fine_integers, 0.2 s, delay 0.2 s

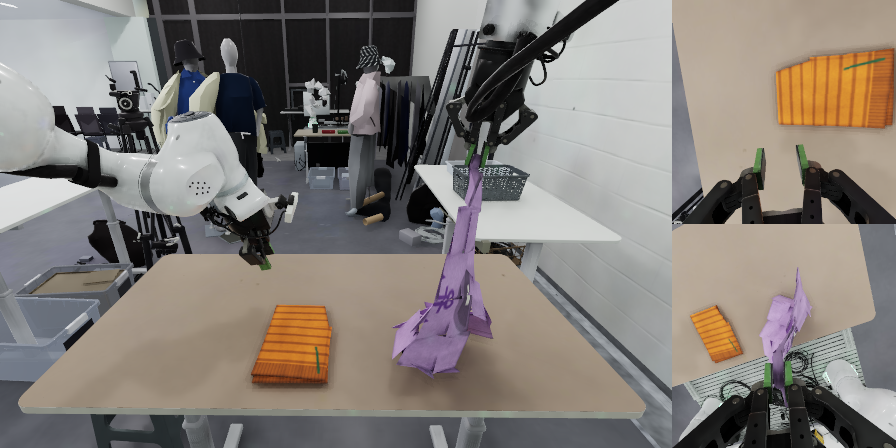R 393 -259 442, 16 6 -99, -31 -95 -11, 12. L 499 140 190, 28 -22 -94, -96 1 -29, 36. Camera -158 -32 563, 92 2 -40, 1 -100 -1
39330,-25881,44157,-30057,4857,-2226,1160,49912,13959,18984,-21025,21930,-5502,3639

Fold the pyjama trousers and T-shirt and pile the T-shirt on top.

38129,-19737,50044,-29689,4407,-2316,32,54093,14803,19549,-21542,22058,-4638,3599
